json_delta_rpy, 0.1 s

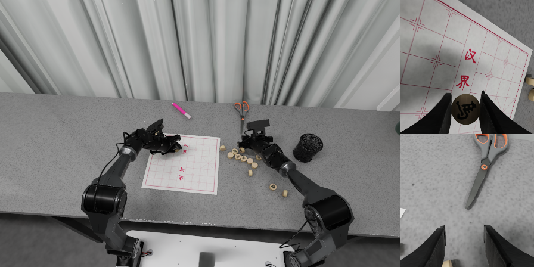R 447 -130 74, 71 25 -65, 29 -96 -5, 36. L 384 175 58, 32 -49 -81, 20 -80 57, 25. Camera -116 43 905, 56 3 -82, 6 -100 0

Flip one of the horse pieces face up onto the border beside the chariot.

{"right": {"position": {"x": -5.1, "y": -3.8, "z": -3.3}, "rotation": {"roll": -2.5, "pitch": 2.6, "yaw": 1.4}}, "left": {"position": {"x": 4.4, "y": 7.7, "z": -1.1}, "rotation": {"roll": 2.7, "pitch": -1.7, "yaw": -1.8}, "grip": 0.18}}
